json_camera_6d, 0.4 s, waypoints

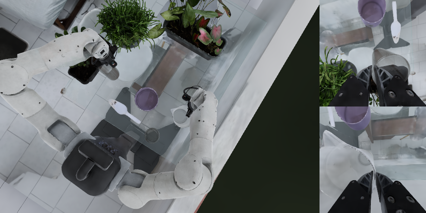R 186 8 982, -4 12 99, 58 -80 12, 3. L -271 -246 944, -1 7 100, -71 70 -5, 4. Camera 1191, 0 -7 -100
{"right": {"position": [0.186, 0.008, 0.982], "rotation": [-0.813, -0.580, 0.041, 0.580, -0.805, 0.123], "gripper": 0.003}, "left": {"position": [-0.271, -0.246, 0.944], "rotation": [0.702, 0.711, -0.042, -0.712, 0.700, -0.054], "gripper": 0.004}}

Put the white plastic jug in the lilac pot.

{"right": {"position": [0.181, 0.004, 0.951], "rotation": [-0.818, -0.574, 0.040, 0.574, -0.809, 0.125], "gripper": 0.000}, "left": {"position": [-0.271, -0.246, 0.944], "rotation": [0.703, 0.710, -0.042, -0.712, 0.701, -0.054], "gripper": 0.000}}
